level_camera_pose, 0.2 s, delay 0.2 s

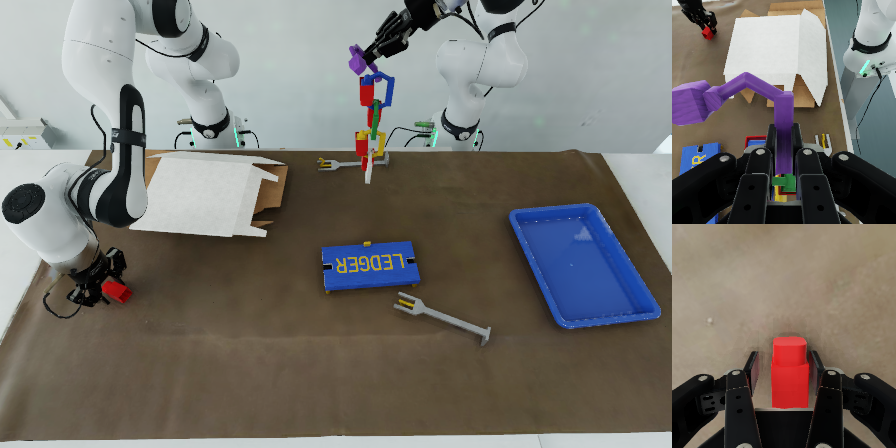R -503 858 407, -2 100 1, 41 0 91, 48. L 79 468 761, -71 71 -7, 1 11 99, 14. Camera 876, 2 82 58, 100 -2 0
R374714352498600501541500591048 L520617440429571493501511599014

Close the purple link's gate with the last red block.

R375714353500600500540500592048 L520617440429571493501511599000
